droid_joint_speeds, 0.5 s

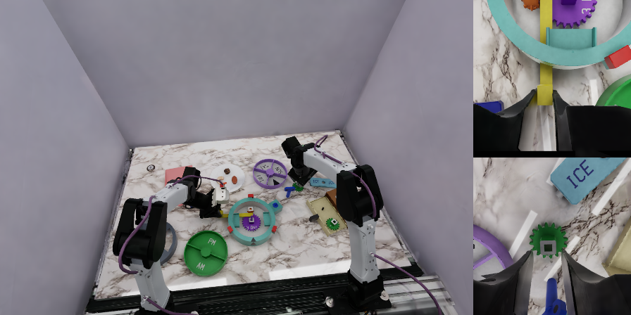R joints 14 124 98 -53 27 68, 445 -238 49, 26 -40 -88, -83 -55 0, 33. L joints -14 109 68 -35 50 73, 332 116 48, -5 -77 -64, -100 6 0, 16. Camera -100 73 882, 65 -4 -76, -9 -100 -2

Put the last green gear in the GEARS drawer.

[0.00, 0.00, -0.04, 0.04, 0.00, 0.00, 0.69, 0.00, 0.00, 0.00, 0.00, 0.00, 0.00, 0.99]
